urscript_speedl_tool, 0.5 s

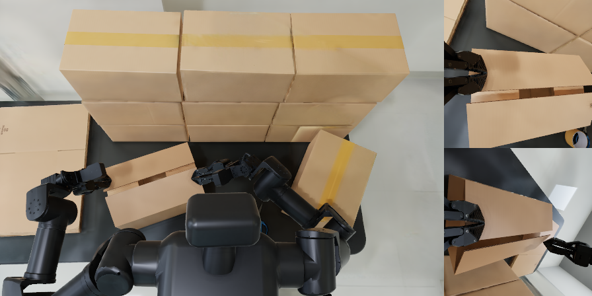R -85 1201 327, -80 60 -2, -31 -40 86, 0. L -412 1195 313, 31 91 27, 33 16 -93, 0. Camera 1444, 2 94 35, 100 -2 0

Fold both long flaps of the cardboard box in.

speedl(in_tool([-0.034, -0.004, 0.026, 0.00, 0.00, 0.00]), a=5) # right
rq_move(255) # right
speedl(in_tool([-0.019, 0.019, 0.041, 0.00, 0.00, 0.00]), a=5) # left
rq_move(255) # left
